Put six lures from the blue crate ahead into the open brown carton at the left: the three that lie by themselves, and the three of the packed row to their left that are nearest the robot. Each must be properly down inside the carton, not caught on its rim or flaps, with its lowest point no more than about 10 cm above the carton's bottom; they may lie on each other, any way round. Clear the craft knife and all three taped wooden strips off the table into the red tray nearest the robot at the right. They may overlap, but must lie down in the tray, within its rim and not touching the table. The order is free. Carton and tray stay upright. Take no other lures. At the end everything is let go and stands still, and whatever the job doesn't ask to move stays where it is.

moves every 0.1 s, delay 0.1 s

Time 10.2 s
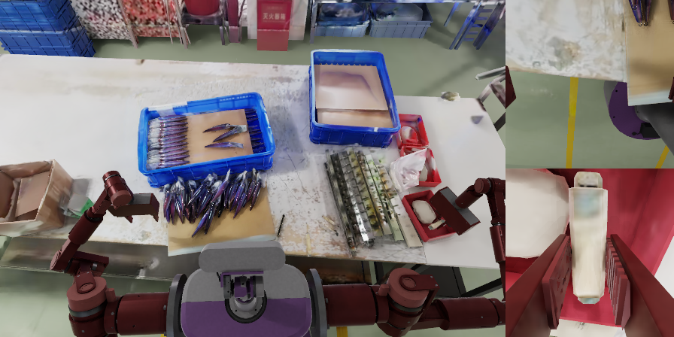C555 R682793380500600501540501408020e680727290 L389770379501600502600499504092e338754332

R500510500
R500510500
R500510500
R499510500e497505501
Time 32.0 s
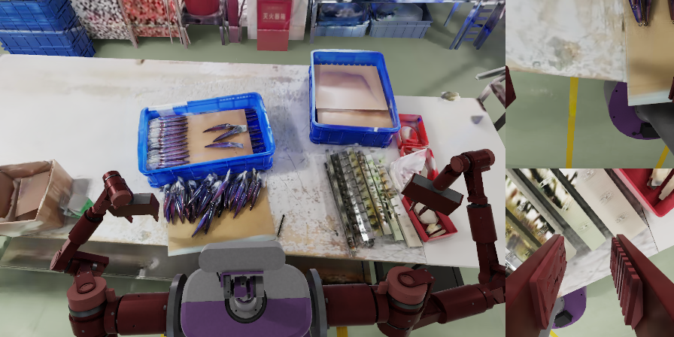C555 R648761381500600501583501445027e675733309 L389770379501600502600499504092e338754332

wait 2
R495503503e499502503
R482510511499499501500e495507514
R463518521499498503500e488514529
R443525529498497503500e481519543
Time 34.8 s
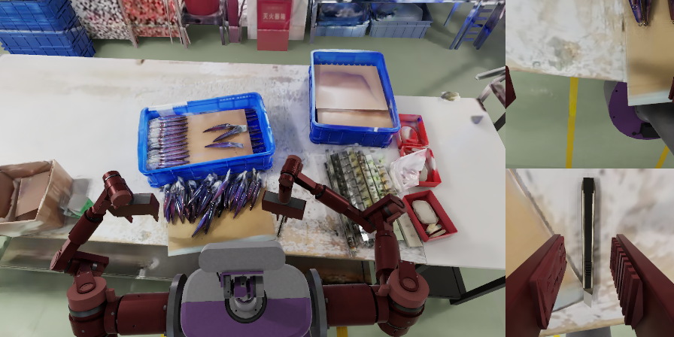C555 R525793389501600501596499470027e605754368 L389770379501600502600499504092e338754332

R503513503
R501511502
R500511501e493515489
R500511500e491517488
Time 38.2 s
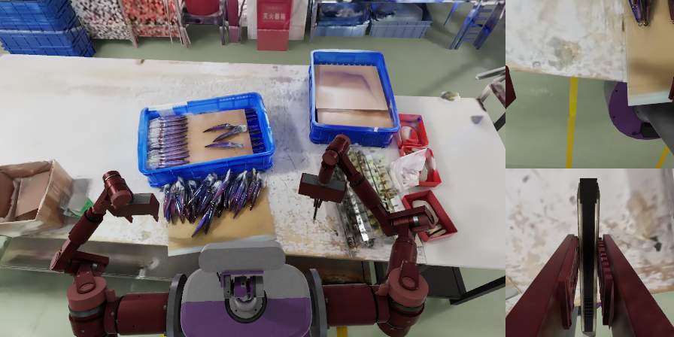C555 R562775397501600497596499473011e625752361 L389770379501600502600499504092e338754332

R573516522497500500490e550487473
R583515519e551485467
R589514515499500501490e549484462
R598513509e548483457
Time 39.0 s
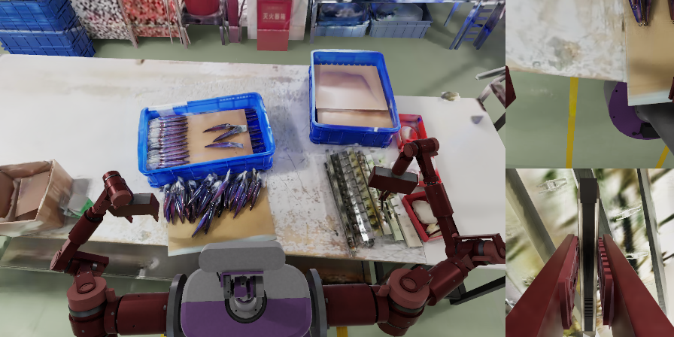C555 R636787408499600495597500475011e664739331 L389770379501600502600499504092e338754332

R588502475503503499490e523485453
R576500474502503499490e517487459
R563500475502502499490e512489467
R545499480e508492474
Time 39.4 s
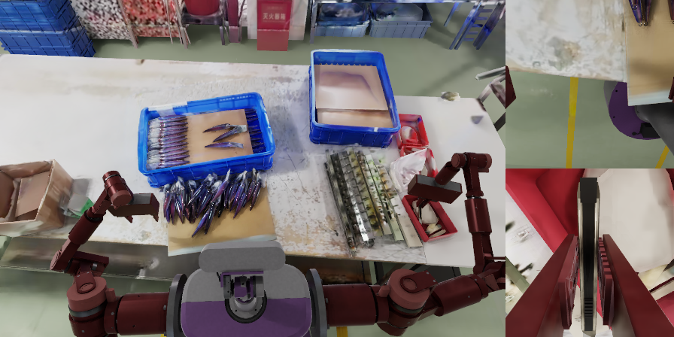C555 R669788401500600498596500472011e674733314 L389770379501600502600499504092e338754332

R526499487501502500490e504496485
R510499496e501499494
R502501499
hold
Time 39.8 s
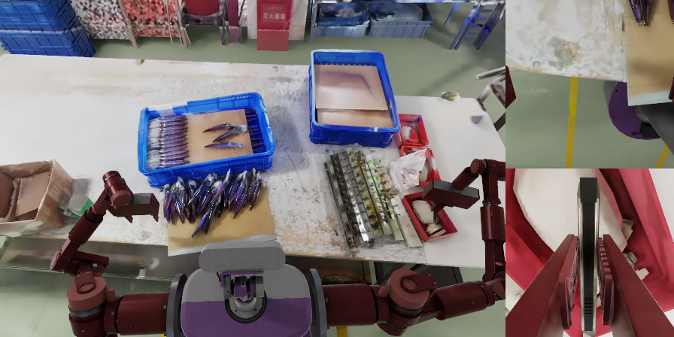C555 R682787395500600500595500470011e676731307 L389770379501600502600499504092e338754332

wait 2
R500505500
R500510500
R499512500500499499490
R499513500
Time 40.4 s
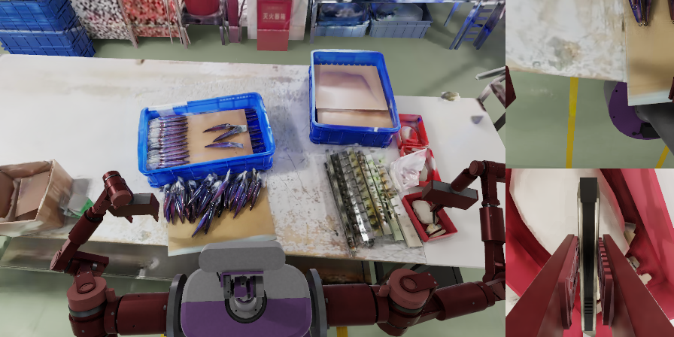C555 R682790396500600500595500470011e676732307 L389770379501600502600499504092e338754332

R500511500e495510501
R500509500e494512502
R499511498
R500510499
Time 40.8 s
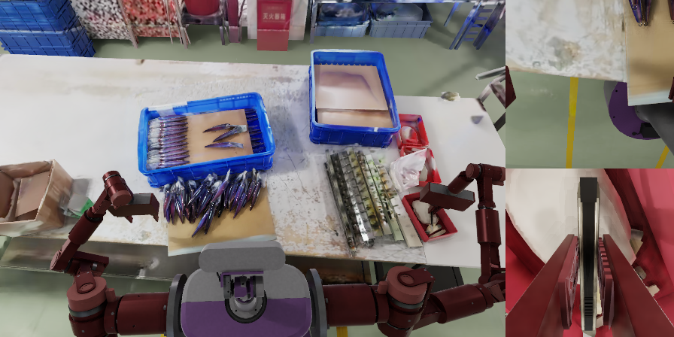C555 R682793396501600501596500471011e675735307 L389770379501600502600499504092e338754332

R500508500
R500508500
R500504499499500500514e497506502
R500501499499500500514e497506502
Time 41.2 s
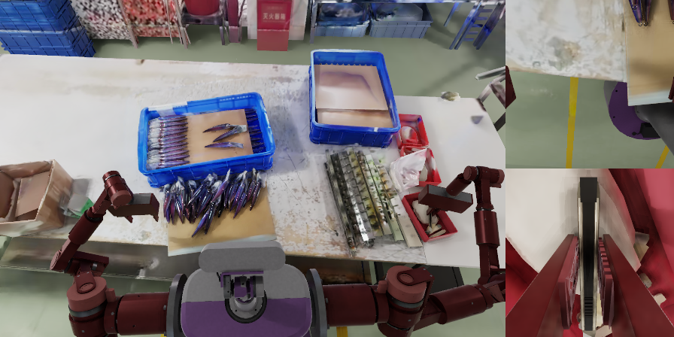C555 R682797396501600500596499471015e675736306 L389770379501600502600499504092e338754332

R499501500500500500505
hold
hold
hold
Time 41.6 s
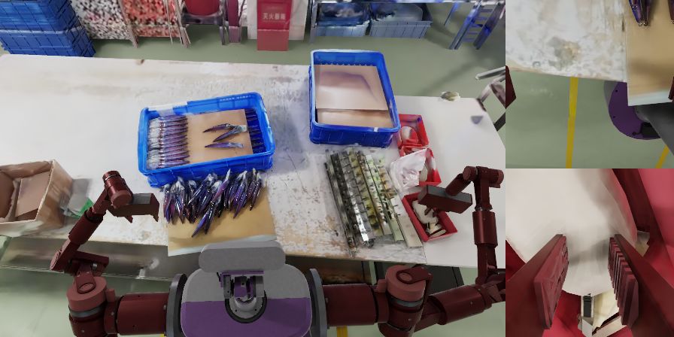C555 R682798395501600500596499471024e674737307 L389770379501600502600499504092e338754332

R500493500
R500486500
R500479501
R500475501
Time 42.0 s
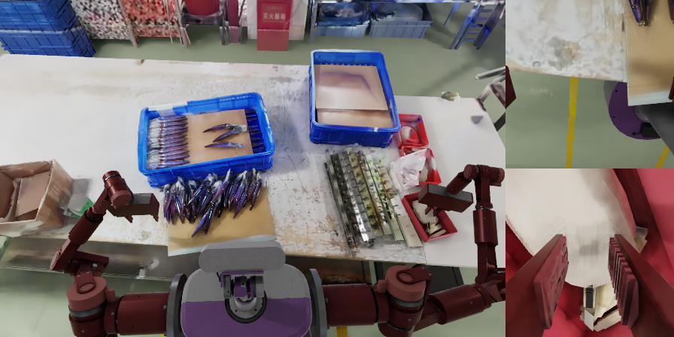C555 R681794395500600499596499471024e674736308 L389770379501600502600499504092e338754332

R500462501
R500449500e496500517
R500468501e496503512
R499493501
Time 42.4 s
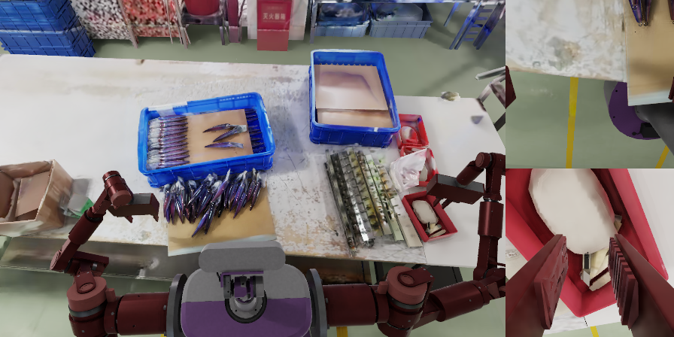C555 R682777396501600500596499471024e674735312 L389770379501600502600499504092e338754332

hold
hold
hold
L506485518502508498460
L512470536504515496460
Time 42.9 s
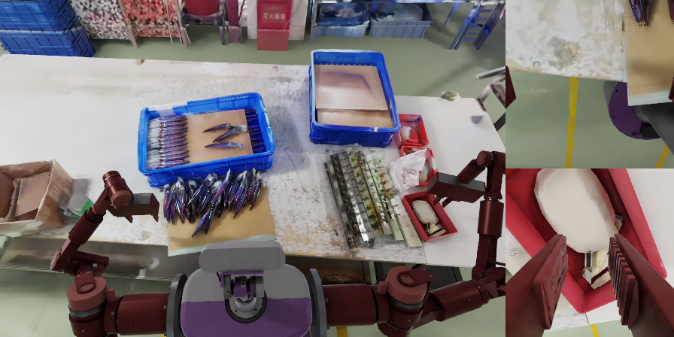C555 R682776396501600500596499471024e673735312 L390769380501600503600499501082e338753334

L514464543505516496460e499462529
L514463543505517496474e495457526
L513463542506517496490
L514463542506516496500
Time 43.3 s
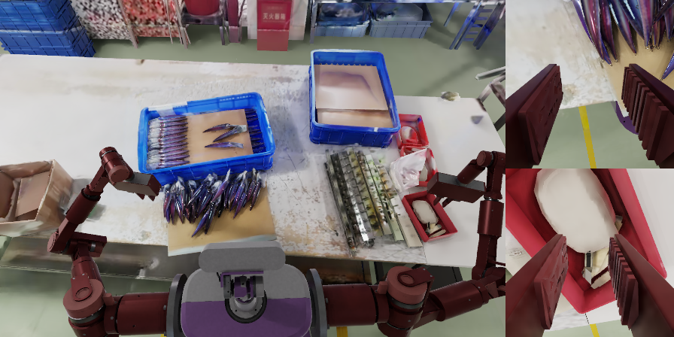C555 R682776396501600500596499471024e673735312 L394757396508599508597494479035e339741344

L509479524503509497500
L502494506e496490502
Le494493498
hold
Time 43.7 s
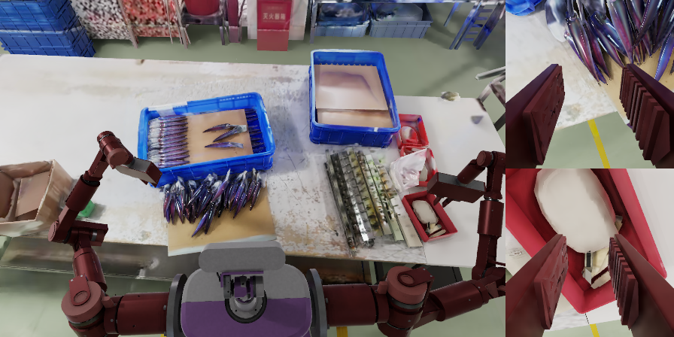C555 R682776396501600500596499471024e673735312 L398748406513599511593492464032e341734350

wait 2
L501500501e500499500
L502501503500502500500e501499501
L504502507499505499500e503499503
L507502511499508497500e504498504
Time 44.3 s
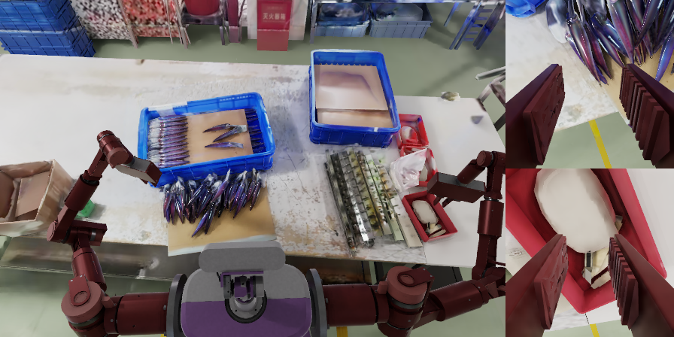C555 R682776396501600500596499471024e673735312 L398748407513599511593492463032e341733350

L509502515500510496500e506498505
L510504517500511497500e507498506
L511505520500513496500e509497508
L512505522500514495500e509496508
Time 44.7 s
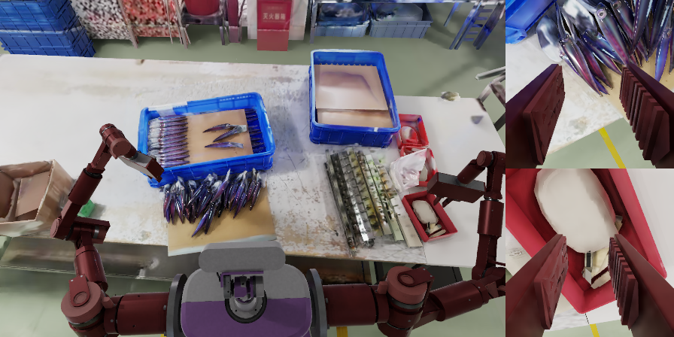C555 R682776396501600500596499471024e673735312 L401750414520598508584487447032e344732353

L513505524501515495500e510495509
L513506526502516494500e511495509
L512506527503516494500e511495509
L512507527503515494500e512495509
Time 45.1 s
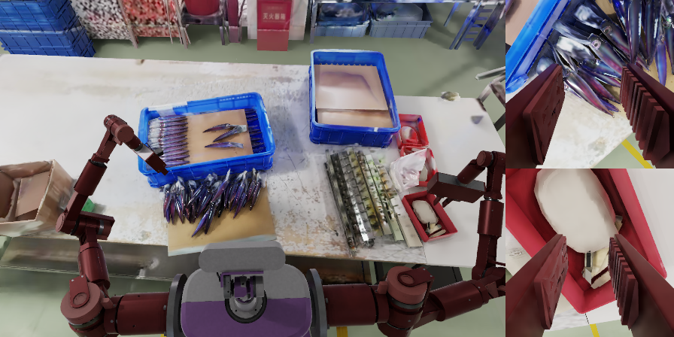C555 R682776396501600500596499471024e673735312 L406752425529596504568483428032e348730357

L512508528504515494500e513495509
L510508528505515494500e513494509
L509508528506515495500e513494509
L508509527506514495500e513494509
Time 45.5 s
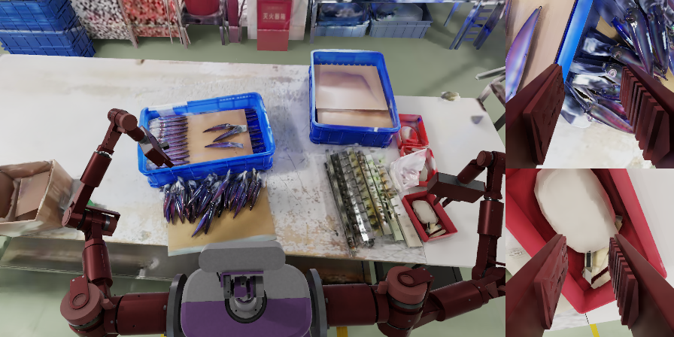C555 R682776396501600500596499471024e673735312 L410756437538593503547484413032e353728360

L506509525506513496500e512494508
L505508524506512496500e511494507
L504508522506510496500e510494506
L503507520506509497500e509495505
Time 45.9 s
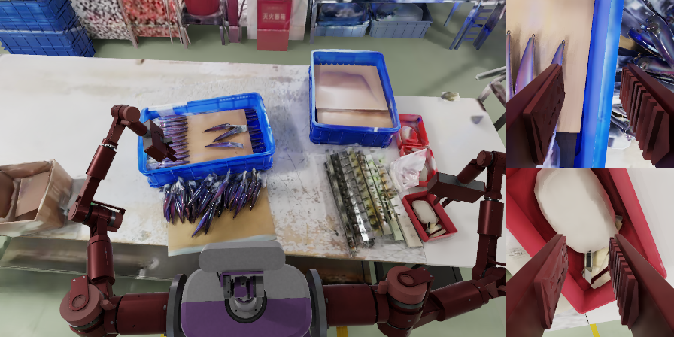C555 R682776396501600500596499471024e673735312 L412759446543590503530489405032e357726364

L502507518506509498500e509496505
L502506515505507498500e508496504
L501505512504505499500e505497503
L500503508503504499500e504498502
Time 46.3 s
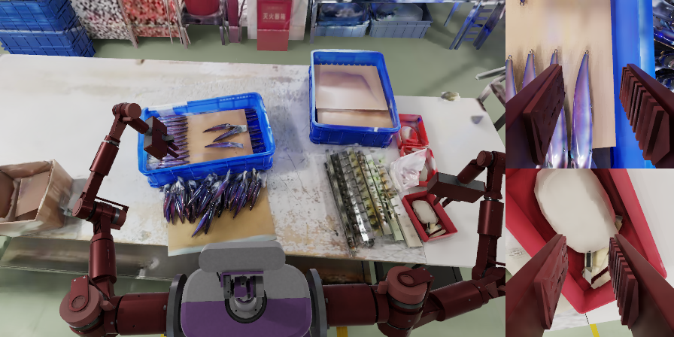C555 R682776396501600500596499471024e673735312 L412763455547588506516498401032e361724366

L500501505e502499501
L500500502e500500500
hold
hold
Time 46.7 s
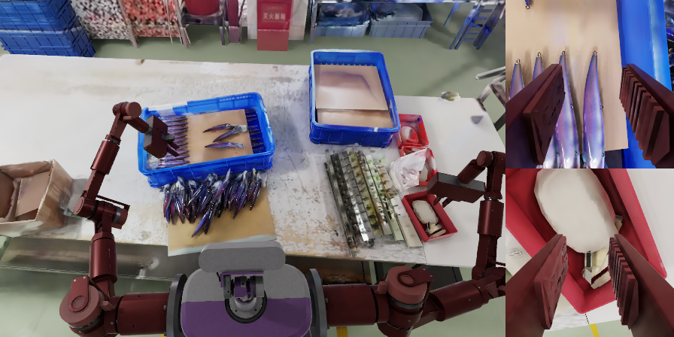C555 R682776396501600500596499471024e673735312 L412763456548588506513500401032e362724367

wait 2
L500506500
L501511499
L501513499501500500500
L501514499
L500514499
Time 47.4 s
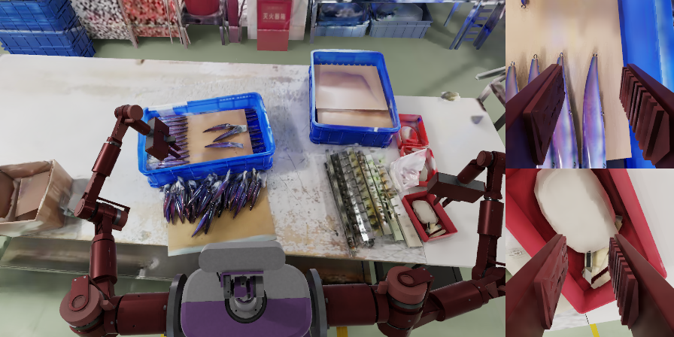C555 R682776396501600500596499471024e673735312 L413767456549587507513500401032e362726366

L500513499
L500513499
L501514499500499501500
L501513499
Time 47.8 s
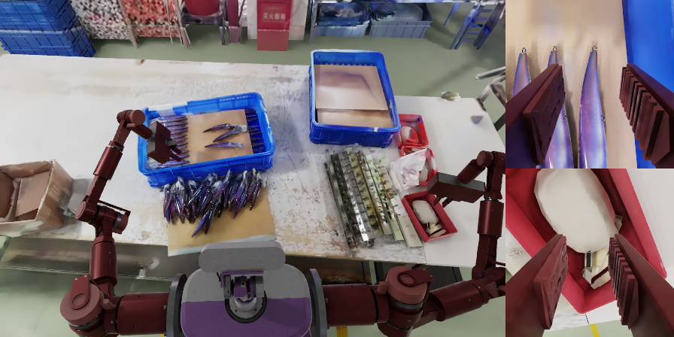C555 R682776396501600500596499471024e673735312 L414772456548587507513501401032e361729365

L501513498
L499513499
L499513500
L500512500
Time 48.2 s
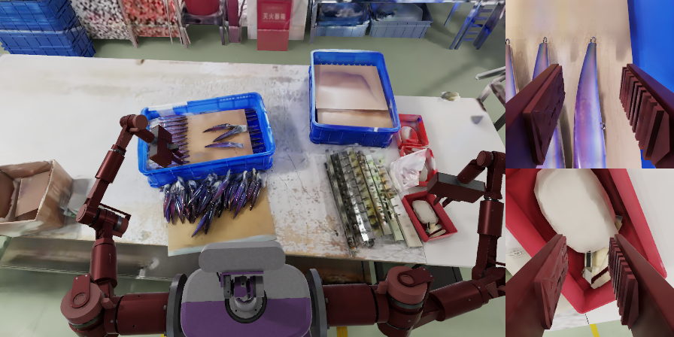C555 R682776396501600500596499471024e673735312 L414777455548587507514501401032e361732364

L500512500
L500509500
L500507500
L499506500
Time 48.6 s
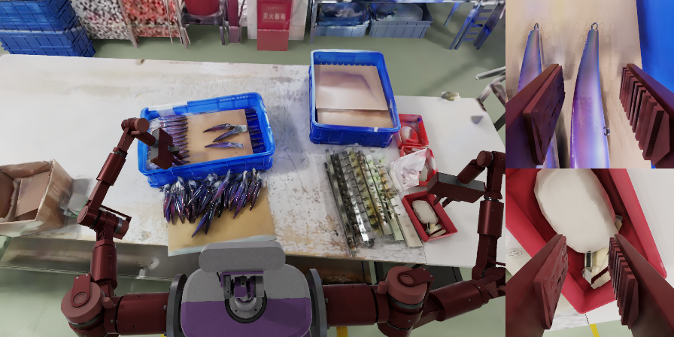C555 R682776396501600500596499471024e673735312 L414781455548588507514501401032e361734363

L499507500
L500504500500500500468
L500501500500500500468
L499500500500500500483
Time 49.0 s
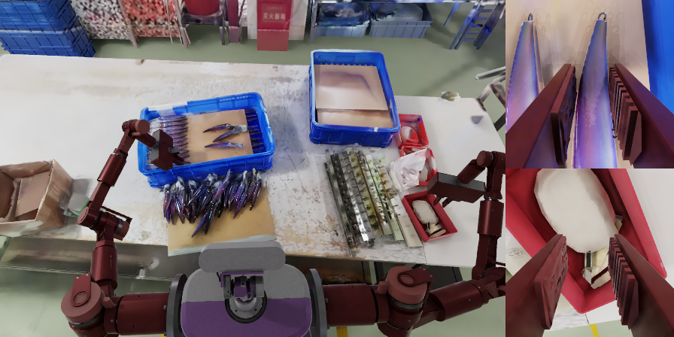C555 R682776396501600500596499471024e673735312 L414783455548588507514501401018e361734363

L500500500500500500483
L500500500500500500483
L500493500
L500486500
L500480500
L500475500
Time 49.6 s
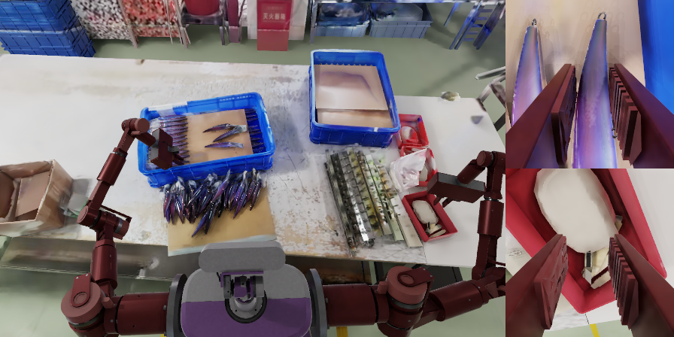C555 R682776396501600500596499471024e673735312 L413782455547588507514501401018e361734363

L500463500
L500451500
L501468501
L501491501
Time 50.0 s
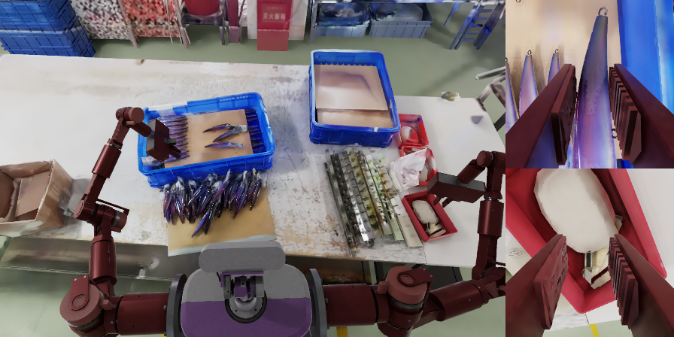C555 R682776396501600500596499471024e673735312 L413765455547588508514501401018e361727365

hold
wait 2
L486497505500496501490e494498498
L449491516501487503490e481490494
L399481525501475505490e464482487
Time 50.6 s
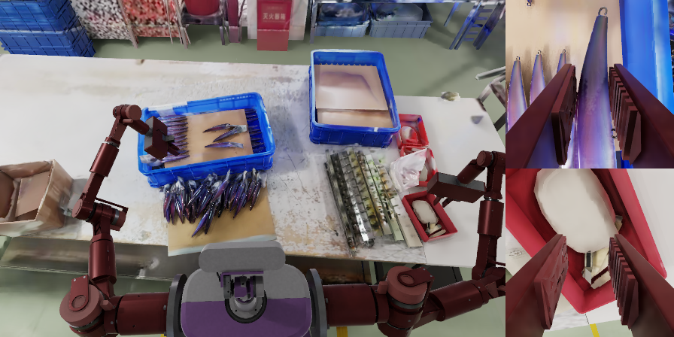C555 R682776396501600500596499471024e673735312 L409764457546588510519501402018e358724364

L353470526501464505490e452474480
L320461513502456505490e443469470
L388475502502473503490e464482479
L380473487502471501490e465483474
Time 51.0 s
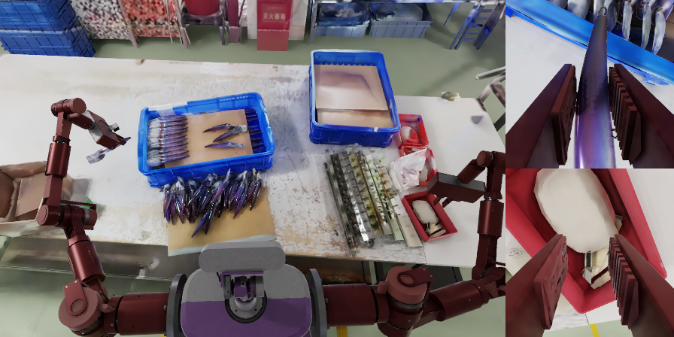C555 R682776396501600500596499471024e673735312 L350751463530590531564505423018e340714355

L326463465502456500490e452476460
L377474469502470500490e466484469
L393479457503473498490e471488468
L359478430503462496490e464486456
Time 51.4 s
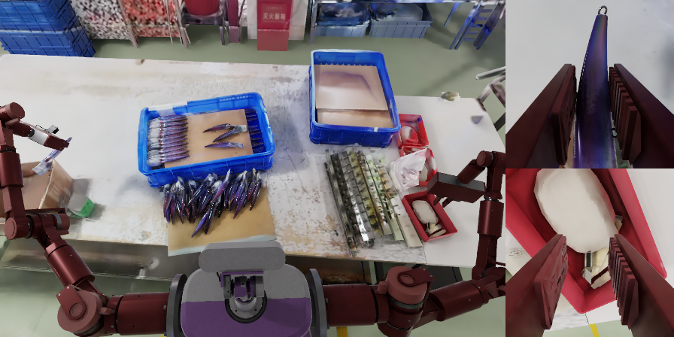C555 R682776396501600500596499471024e673735312 L297740449512590543592506461018e326707342

L402486447501474498490e476490469
L430492452501480498490e483494475
L423493442502476496490e481495469
L441497452502482497490e486497475
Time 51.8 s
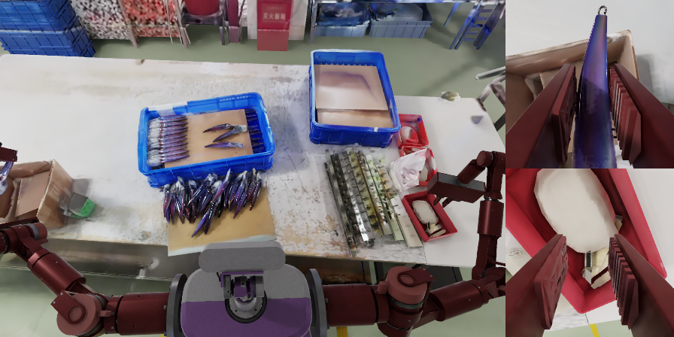C555 R682776396501600500596499471024e673735312 L256735424497588547600502501018e317703330

L480499482501494499490e495500491
L497500497
hold
hold
